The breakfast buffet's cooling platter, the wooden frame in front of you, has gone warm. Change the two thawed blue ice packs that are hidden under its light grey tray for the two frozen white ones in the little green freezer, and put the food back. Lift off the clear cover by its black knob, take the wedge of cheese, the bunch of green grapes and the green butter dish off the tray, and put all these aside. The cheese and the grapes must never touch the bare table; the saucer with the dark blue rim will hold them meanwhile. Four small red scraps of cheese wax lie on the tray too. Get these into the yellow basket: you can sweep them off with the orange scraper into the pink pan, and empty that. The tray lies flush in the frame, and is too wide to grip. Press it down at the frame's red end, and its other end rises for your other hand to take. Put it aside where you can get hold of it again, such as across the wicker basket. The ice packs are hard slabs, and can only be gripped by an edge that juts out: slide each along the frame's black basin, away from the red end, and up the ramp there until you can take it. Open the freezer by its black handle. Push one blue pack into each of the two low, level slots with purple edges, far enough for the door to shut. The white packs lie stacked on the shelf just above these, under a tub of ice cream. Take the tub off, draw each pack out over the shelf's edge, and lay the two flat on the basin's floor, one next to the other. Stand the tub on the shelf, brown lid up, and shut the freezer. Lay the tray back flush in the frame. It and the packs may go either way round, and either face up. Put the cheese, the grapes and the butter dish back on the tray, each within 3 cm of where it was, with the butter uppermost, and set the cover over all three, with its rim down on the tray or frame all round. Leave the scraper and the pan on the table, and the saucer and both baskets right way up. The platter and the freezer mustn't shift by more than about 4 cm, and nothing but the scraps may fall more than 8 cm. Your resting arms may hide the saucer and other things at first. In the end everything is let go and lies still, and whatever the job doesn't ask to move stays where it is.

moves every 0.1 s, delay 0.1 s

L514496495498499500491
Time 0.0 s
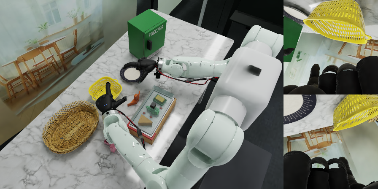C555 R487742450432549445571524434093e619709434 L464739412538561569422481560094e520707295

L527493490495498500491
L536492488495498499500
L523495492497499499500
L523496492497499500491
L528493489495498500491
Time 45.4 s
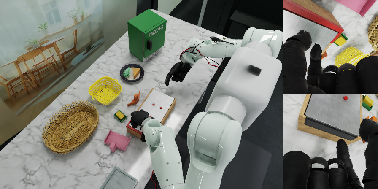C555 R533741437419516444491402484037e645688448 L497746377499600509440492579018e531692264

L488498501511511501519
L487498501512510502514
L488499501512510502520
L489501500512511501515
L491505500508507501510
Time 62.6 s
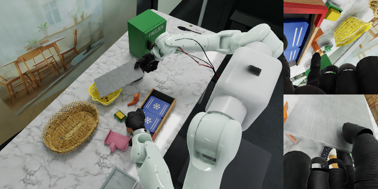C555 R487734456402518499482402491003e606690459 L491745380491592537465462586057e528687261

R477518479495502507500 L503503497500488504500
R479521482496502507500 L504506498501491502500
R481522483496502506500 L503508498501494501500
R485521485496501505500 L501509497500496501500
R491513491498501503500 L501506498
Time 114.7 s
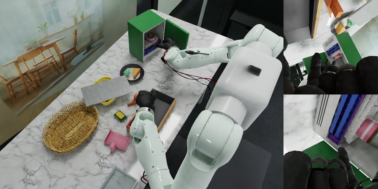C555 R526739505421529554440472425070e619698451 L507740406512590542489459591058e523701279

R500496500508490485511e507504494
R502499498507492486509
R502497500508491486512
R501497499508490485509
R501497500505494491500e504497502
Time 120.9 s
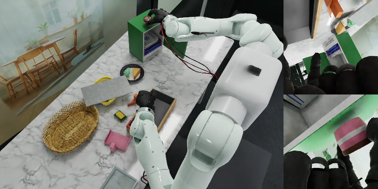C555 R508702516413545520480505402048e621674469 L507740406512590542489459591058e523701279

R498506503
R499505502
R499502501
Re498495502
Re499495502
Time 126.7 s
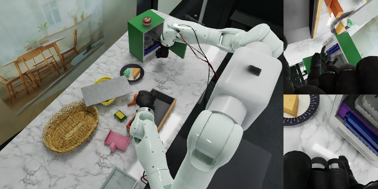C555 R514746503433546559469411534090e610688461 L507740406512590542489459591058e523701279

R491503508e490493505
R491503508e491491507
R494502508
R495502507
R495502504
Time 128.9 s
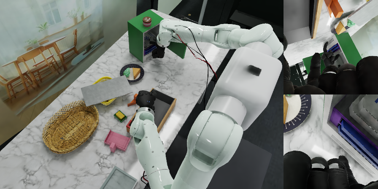C555 R509751508433545559470411534090e603684464 L507740406512590542489459591058e523701279

hold
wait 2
R501502500
R501503499500500499500
R504503497
R506503494
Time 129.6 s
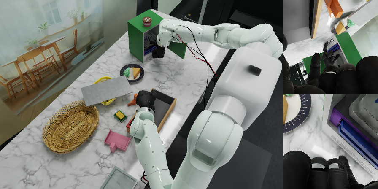C555 R509751508433545559470411534090e604684464 L507740406512590542489459591058e523701279

R507503493
R507503492
R507503492
R507503492e508494504
R507502492e508493505
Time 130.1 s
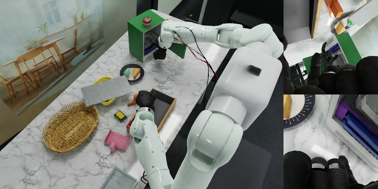C555 R512751505433545559471411534091e607684465 L507740406512590542489459591058e523701279

R508502493
R504498495
R502494497
R496495504
R491497509
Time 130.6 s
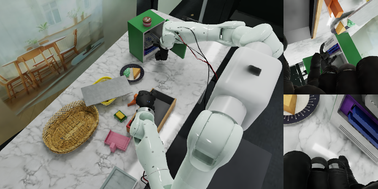C555 R514751503433546559469411534091e609682466 L507740406512590542489459591058e523701279

R490498510
R492499507
R493500506
R494500504e493494503
R496503502e495495503
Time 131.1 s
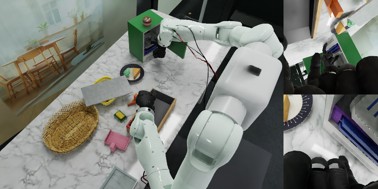C555 R510750507433546559470411534091e605681466 L507740406512590542489459591058e523701279

R499505503
R500506501
R499503499
R499502498
R500502498
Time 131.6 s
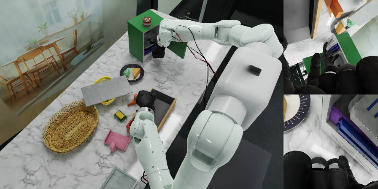C555 R510751508433545559470411534091e604680467 L507740406512590542489459591058e523701279

R500502498
R500502498
R500502498
R500502498
R500502498
R500502498
R500502498
R500502498
R500503498
R502503495
R505503492
R508502491
R509502492
R509502492
R509502492
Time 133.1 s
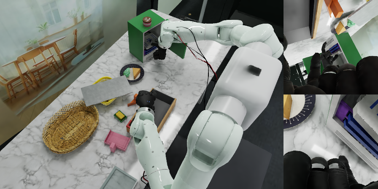C555 R512752505433545559470411533091e607680467 L507740406512590542489459591058e523701279

R509502493
R508502493
R506502495
R504501497e503495503
R502500500e501494503
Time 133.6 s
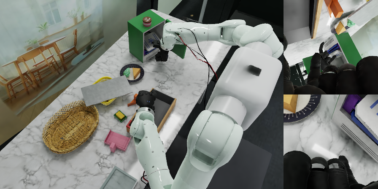C555 R514752502433545559470411534092e610680467 L507740406512590542489459591058e523701279

R501494502
R500488502
R500490502
R499494502
R499496502
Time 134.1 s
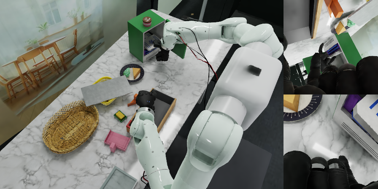C555 R515751501433546559469411534092e611678468 L507740406512590542489459591058e523701279

R499497502
R499497502
R499497502
R499497502
R499497502
R499497502
R500498502
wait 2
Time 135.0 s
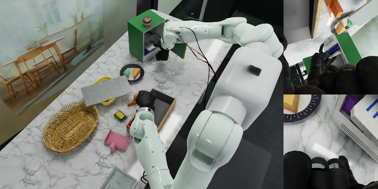C555 R515750502433545559469411534092e611678468 L507740406512590542489459591058e523701279

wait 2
R504496502505505502486
R508493503509510505486
R511493500510512505482
R512494500510512505488
R510494500510511505483
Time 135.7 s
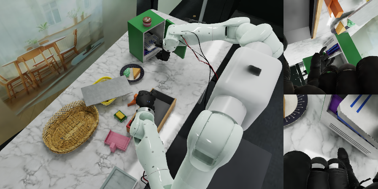C555 R518747504441533574480405526067e615678468 L507740406512590542489459591058e523701279

R511494501510512505488
R511494500511512505482
R511495499510512504487
R511496499510512504483
R510496499510511505488
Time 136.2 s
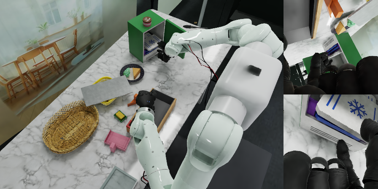C555 R524741507459511590494401509034e618680466 L507740406512590542489459591058e523701279

R502501501505506503500
R494504505
R491503510
R491502511e492509495
R490501511e492509495
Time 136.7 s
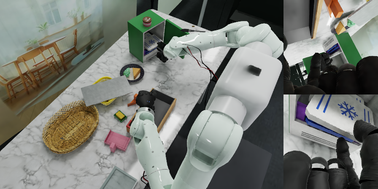C555 R523741510465503594498400502025e616683465 L507740406512590542489459591058e523701279

R492503510
R495502506500500500477
R498500502500500500477
hold
hold
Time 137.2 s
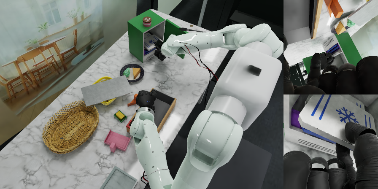C555 R521742513465503594498400502008e613685464 L507740406512590542489459591058e523701279

hold
R505501491
R511500483
R516500477
R517499474
R517499472
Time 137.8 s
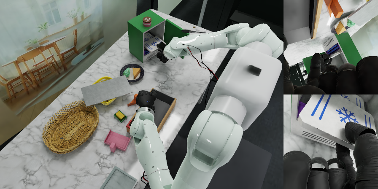C555 R525741507466503594498400503008e617684464 L507740406512590542489459591058e523701279

R516499473e516504494
R514500477e515506493
R508501486
R506500490
R507498490
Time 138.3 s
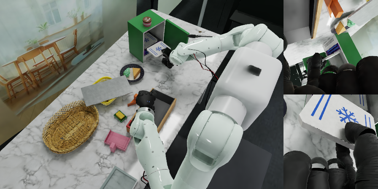C555 R531741496465504594498400503008e623684462 L507740406512590542489459591058e523701279

R507500489
R506501490
R506500492e507505494
R505500493e507507493
R504501492
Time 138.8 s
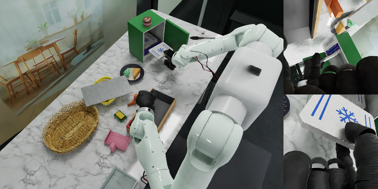C555 R534740492465503594497400502008e626685462 L507740406512590542489459591058e523701279

R504500492
R503499494
R502500497
Re502504497
Re502504497
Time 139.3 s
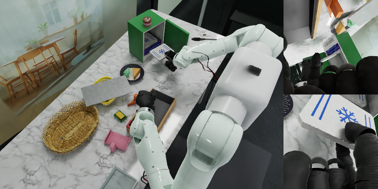C555 R535740490465503594498400503008e627685461 L507740406512590542489459591058e523701279

hold
hold
hold
R502500492500492499497
R505500485500484498497
R509500483500482497497
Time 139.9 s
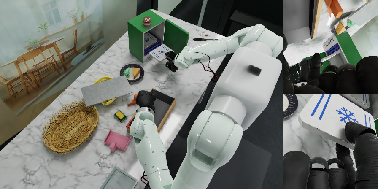C555 R536740488458504591497400503008e630684460 L507740406512590542489459591058e523701279

R509500483500482497497
R509500483500481497497
R510500483500482497497e520476503
R509500483501482497497e517476503
R508501483500482497497
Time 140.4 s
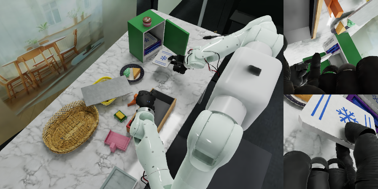C555 R539740478430506571492400500008e640672463 L507740406512590542489459591058e523701279

R507502483500481497497
R505501484501481497497
R505502483500482496497
R504502483500482497497
R503501483500482497497
